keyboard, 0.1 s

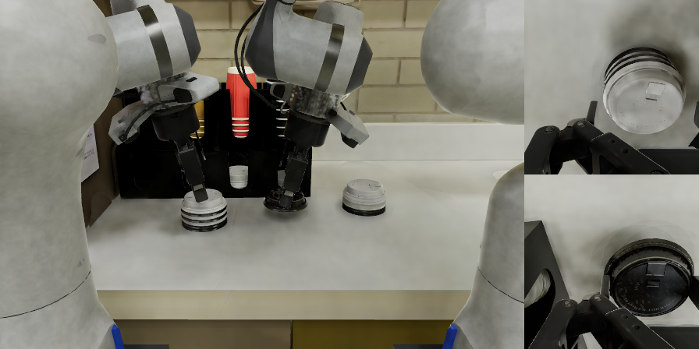R 43 311 746, -25 97 2, -11 0 -99, 74. L -118 288 719, 22 97 7, -27 -1 96, 87. Camera 352, 0 34 94, 100 1 0

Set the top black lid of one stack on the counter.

R> w1 x40
